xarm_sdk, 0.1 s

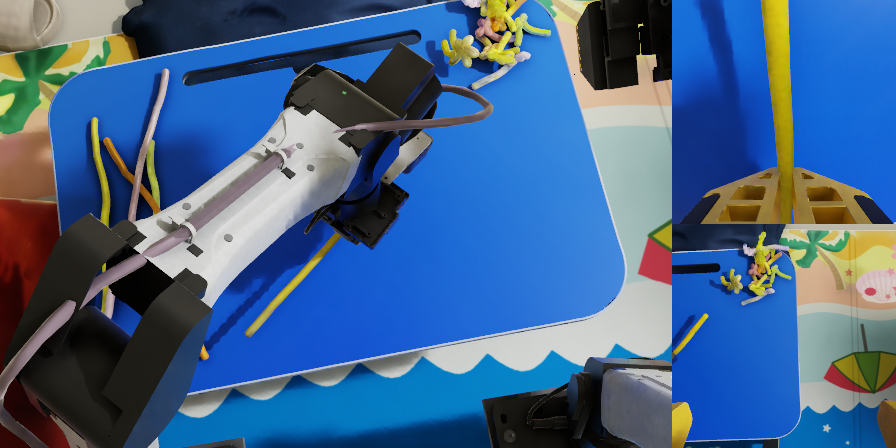R 269 -271 303, 47 -1 -89, 0 -100 1, 94. L 241 -22 51, 0 -1 -100, -73 -69 0, 4. Camera 5 2 847, 28 -1 -96, -15 -99 -4
right.set_servo_cartesian([269.2, -271.5, 303.1, 179.4, -27.7, 0.5])
right.set_gripper_position(850)
left.set_servo_cartesian([241.0, -21.7, 51.0, 179.8, -0.3, -46.6])
left.set_gripper_position(34)

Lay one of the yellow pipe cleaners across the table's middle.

right.set_servo_cartesian([269.3, -271.5, 303.1, 179.5, -27.8, 0.5])
left.set_servo_cartesian([240.9, -26.6, 29.4, 179.6, 1.0, -50.1])
left.set_gripper_position(0)
